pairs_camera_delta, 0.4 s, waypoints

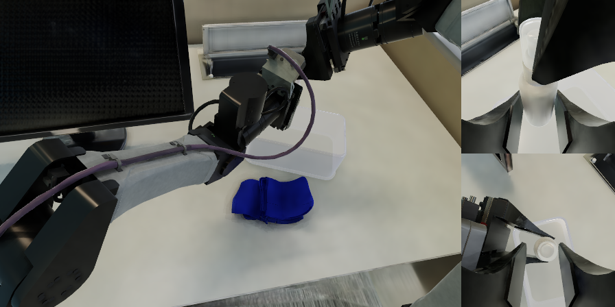R 128 -166 503, -77 0 64, 43 -73 52, 38. L 125 -122 574, 65 -59 48, 76 56 -33, 36. Camera 576, 6 -56 -83

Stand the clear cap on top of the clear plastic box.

R: position x=+0 y=+0 z=+6 rotation rx=-1.1 ry=+0.0 rz=+1.3 grip=-4 | L: position x=+0 y=+0 z=+0 rotation rx=+0.0 ry=+0.3 rz=+0.2 grip=-36
